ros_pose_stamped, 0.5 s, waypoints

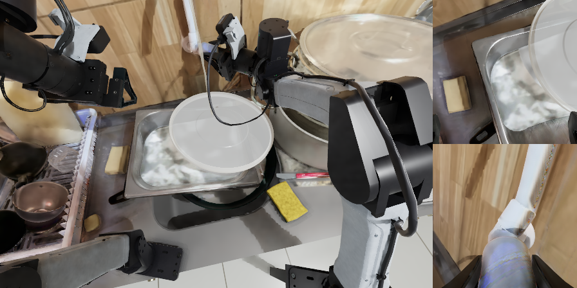R 505 115 401, 41 91 -2, 89 -39 23, 37. L 272 274 456, 46 1 -89, -1 -100 -1, 98. Camera 34 -4 716, 50 15 -86, 15 -98 -9
right_pose: {position: {x: 0.5052, y: 0.1150, z: 0.4013}, orientation: {x: -0.549, y: -0.456, z: -0.628, w: 0.311}}
right_gripper: {position: 0.0371}
left_pose: {position: {x: 0.2716, y: 0.2735, z: 0.4561}, orientation: {x: -0.972, y: 0.005, z: -0.236, w: 0.004}}
left_gripper: {position: 0.0982}

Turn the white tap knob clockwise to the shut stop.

right_pose: {position: {x: 0.5069, y: 0.1133, z: 0.4001}, orientation: {x: -0.703, y: -0.115, z: -0.385, w: 0.586}}
right_gripper: {position: 0.0316}
